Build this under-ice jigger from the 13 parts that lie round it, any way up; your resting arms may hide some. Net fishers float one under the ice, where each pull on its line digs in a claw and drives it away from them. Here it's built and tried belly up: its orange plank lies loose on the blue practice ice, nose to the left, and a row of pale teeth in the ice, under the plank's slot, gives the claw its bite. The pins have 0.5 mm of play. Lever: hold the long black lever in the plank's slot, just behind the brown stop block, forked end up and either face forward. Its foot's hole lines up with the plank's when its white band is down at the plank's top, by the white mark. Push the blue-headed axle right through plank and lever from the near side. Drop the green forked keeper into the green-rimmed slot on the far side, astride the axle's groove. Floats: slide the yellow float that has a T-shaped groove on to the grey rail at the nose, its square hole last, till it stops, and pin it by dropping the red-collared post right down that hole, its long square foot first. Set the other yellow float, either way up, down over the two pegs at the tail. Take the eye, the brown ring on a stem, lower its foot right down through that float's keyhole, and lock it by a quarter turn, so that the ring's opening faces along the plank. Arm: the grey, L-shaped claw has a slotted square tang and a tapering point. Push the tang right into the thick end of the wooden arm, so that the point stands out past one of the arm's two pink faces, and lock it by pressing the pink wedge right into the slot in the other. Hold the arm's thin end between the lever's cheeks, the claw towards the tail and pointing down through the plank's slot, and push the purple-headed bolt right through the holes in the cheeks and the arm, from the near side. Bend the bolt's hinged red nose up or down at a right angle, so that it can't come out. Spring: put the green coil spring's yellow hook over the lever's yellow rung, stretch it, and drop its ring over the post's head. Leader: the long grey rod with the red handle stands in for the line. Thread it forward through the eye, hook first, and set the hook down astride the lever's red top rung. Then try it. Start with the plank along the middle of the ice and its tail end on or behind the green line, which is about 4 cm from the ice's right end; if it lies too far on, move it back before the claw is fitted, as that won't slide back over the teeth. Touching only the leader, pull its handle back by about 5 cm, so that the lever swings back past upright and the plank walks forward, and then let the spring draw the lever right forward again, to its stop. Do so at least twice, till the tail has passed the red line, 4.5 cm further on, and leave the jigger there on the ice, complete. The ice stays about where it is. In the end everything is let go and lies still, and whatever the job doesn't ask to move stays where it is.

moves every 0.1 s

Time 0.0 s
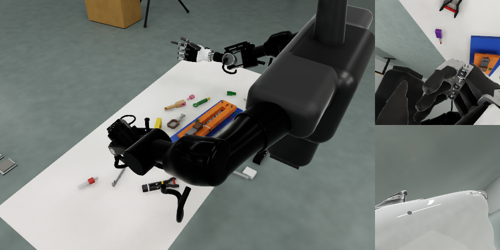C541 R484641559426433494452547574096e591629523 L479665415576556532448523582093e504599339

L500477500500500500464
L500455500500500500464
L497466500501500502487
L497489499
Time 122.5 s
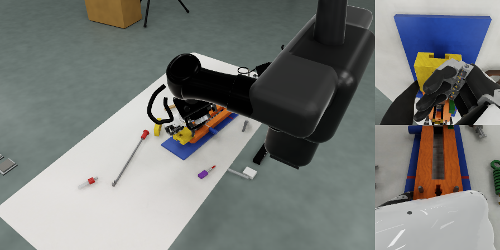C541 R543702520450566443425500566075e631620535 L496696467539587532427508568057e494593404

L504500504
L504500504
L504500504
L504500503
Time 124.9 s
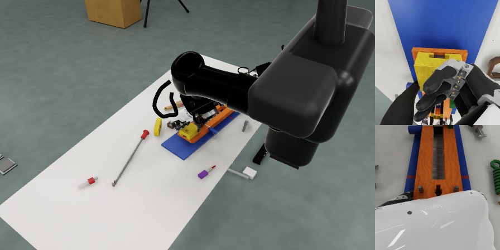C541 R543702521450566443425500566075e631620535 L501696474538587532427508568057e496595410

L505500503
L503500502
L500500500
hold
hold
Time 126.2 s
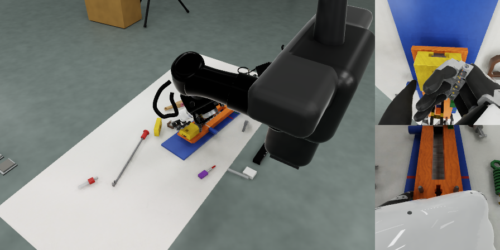C541 R543702520450565443425500566075e631620535 L502696474539587532427508568071e496595410

hold
hold
hold
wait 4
R500500500500500500523
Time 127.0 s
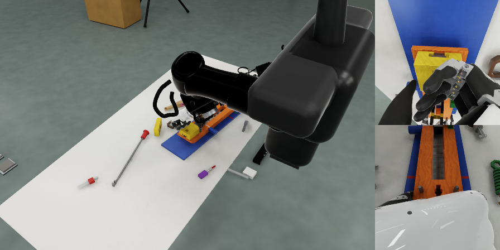C541 R543702520450565443425500566075e631620535 L502696474539587531427508568071e497595410

R500500500500500500523
R500500500500500500518
R500500501500500500505
hold
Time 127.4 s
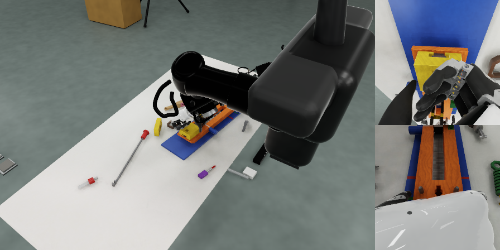C541 R543702520450565443425499566087e631620535 L502696474539587531427508568071e497595410

hold
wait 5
R502492502
R504483504
R505479506
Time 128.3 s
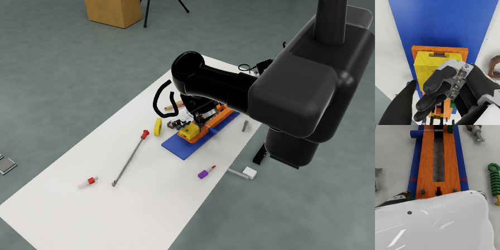C541 R544698521450565443425500566087e633617535 L502696474539587531427508568071e497595410

R505479506
R503488504
R501496502
hold
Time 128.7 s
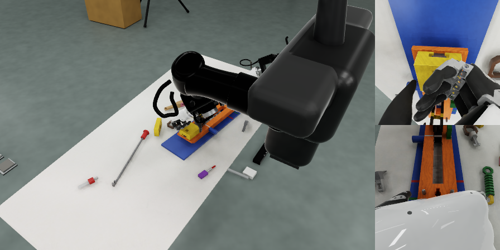C541 R545694523450565443425499566087e635613536 L502696474539587531427508568071e497595410

hold
Re499499501
Re496497502
Re496496502
Re497498501
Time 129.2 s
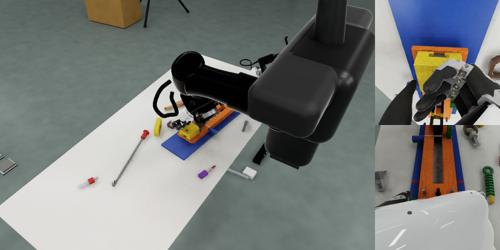C541 R545694523450565443425500566087e634613537 L502696474539587531427508568071e497595410

hold
hold
hold
hold
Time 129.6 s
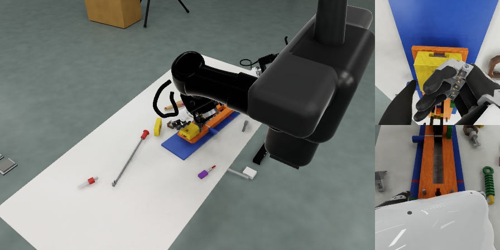C541 R545694523450565443425500566087e634612537 L502696474539587531427508568071e497594410

hold
hold
L498490499
L496480498
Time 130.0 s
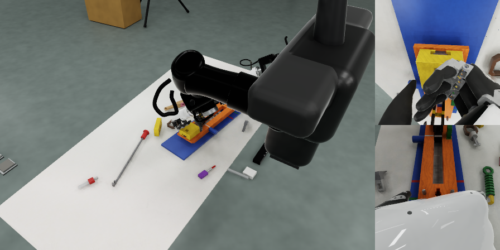C541 R545694523450565443425500566087e633612537 L502694474539587531428508568072e497592409

L493471499501499500493
L493468499501499501493
L495463499501500501469e506465494
L497459500501500500471e509461494
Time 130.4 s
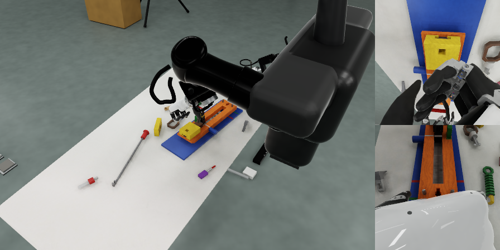C541 R545694523450565443425500566087e633612537 L501681473540586531427509568046e497582406

L497471503501500501490
L497489502
hold
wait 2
L499500499500501501500e500500499
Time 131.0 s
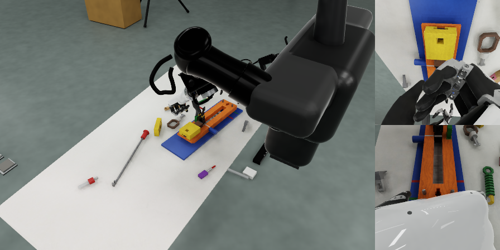C541 R545694523450565443425500566087e633612537 L500676474539587532427508568040e498577405

L497501501e499502499
L494502504501503502500e497506498
L490503507501504504500e495510497
L487505507501505505500e494513497
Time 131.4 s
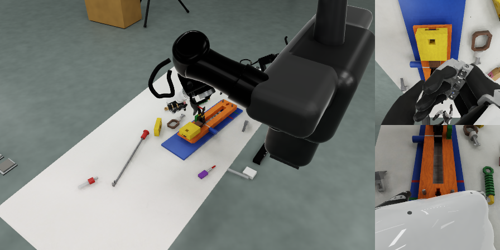C541 R545694523450565443425500566087e633612537 L497677476536588531430503572040e497580404

L484507506501505506500e493515496
L480509506500506507500e492518495
L474511505499506509500e492521494
L469512502499505510500e492523492
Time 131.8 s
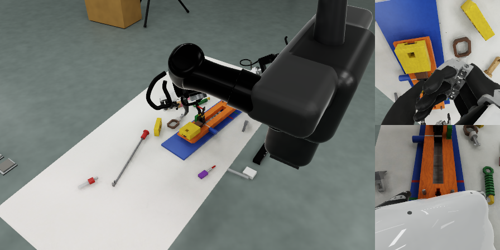C541 R545694523450565443425500566087e633612537 L488679479527592528438495578040e494587402

L464515497498504511500e492524491
L459517493497503513500e493526490
L455518488496502514500e494527489
L451520482494501515500e495527488
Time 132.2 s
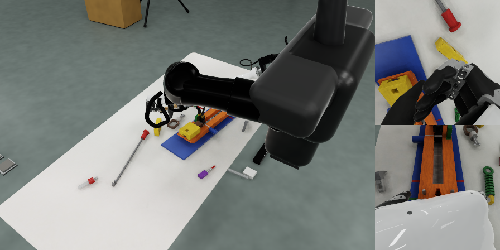C541 R545694523450565443425500566087e633612537 L471684477509597523445486582040e492596399

L448521475492500516500e496527487
L447521468490499517500e497527487
L446521462488498517500e499527486
L447521456487497517500e500527485
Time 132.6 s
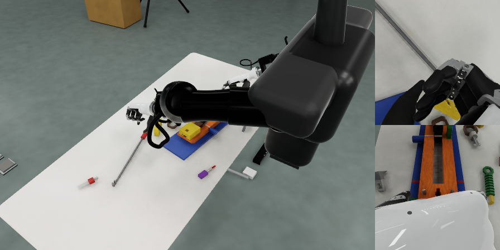C541 R545694523450565443425500566087e633612537 L448691465483598509449484585040e491607393

L449520450486496517500e501526485
L453518446485496516500e502524484
L457515444485496515500e503522485
L461513443484496514500e503520485
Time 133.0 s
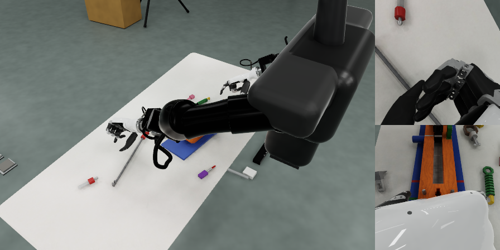C541 R545694523450565443425500566087e633612537 L429696445459590487449489585040e492616388

L466510444484496513500e504519486
L472508447485496511500e504516487
L477506452487496510500e504514489
L482504458488497509500e504512490
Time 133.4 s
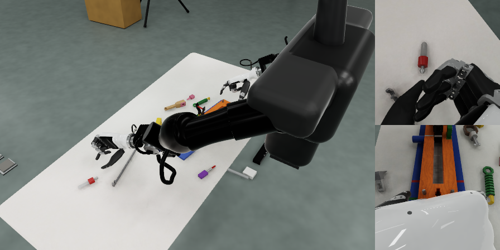C541 R545694523450565443425500566087e633612537 L417697425446578468446497584040e493621383

L487503466490498507500e503509492
L491502474493498504500e502506494
L495501484495499503500e502504496
L498501493e501502498
